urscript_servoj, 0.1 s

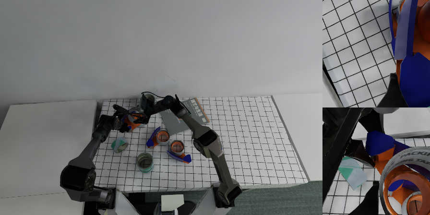R joints 32 133 -119 55 56 -75, 394 150 196, 2 83 -56, 100 -5 -3, 83. L joints -13 87 -62 3 45 16, 349 239 167, 40 -3 -92, -45 -88 -17, 43. Camera -95 20 1066, 52 -1 -85, -1 -100 0
servoj([0.5595, 2.3242, -2.0788, 0.9587, 0.9754, -1.3145]) # right
rq_move(39) # right
servoj([-0.2276, 1.5153, -1.0762, 0.0584, 0.7926, 0.2708]) # left
rq_move(144) # left

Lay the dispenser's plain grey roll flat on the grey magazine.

servoj([0.4999, 2.2346, -2.0468, 0.9138, 1.0471, -1.2659]) # right
rq_move(145) # right
servoj([-0.2295, 1.5180, -1.0710, 0.0570, 0.7955, 0.2795]) # left
rq_move(255) # left
